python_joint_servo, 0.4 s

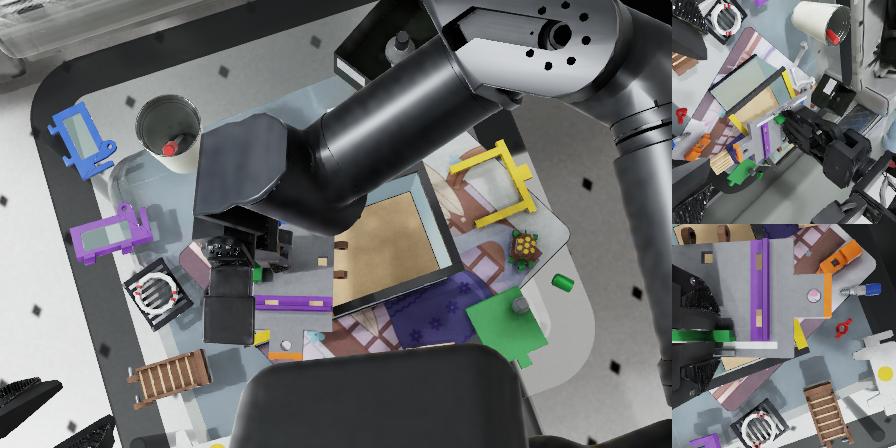R joints -100 -8 123 -105 -15 21 54, 320 49 183, -8 0 -100, 36 93 -3, 11. L joints 50 34 41 -137 41 49 -60, 225 257 265, 34 -78 -52, -63 -60 49, 82. Camera 130 16 1174, 20 -7 -98, -33 -94 0
right.servo_j([-1.739, -0.141, 2.138, -1.824, -0.260, 0.362, 0.947])
right.gripper.move(0.011)
left.servo_j([0.867, 0.601, 0.723, -2.391, 0.710, 0.855, -1.043])
left.gripper.move(0.082)

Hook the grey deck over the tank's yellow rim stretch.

right.servo_j([-1.679, -0.139, 2.096, -1.740, -0.110, 0.163, 1.025])
right.gripper.move(0.000)
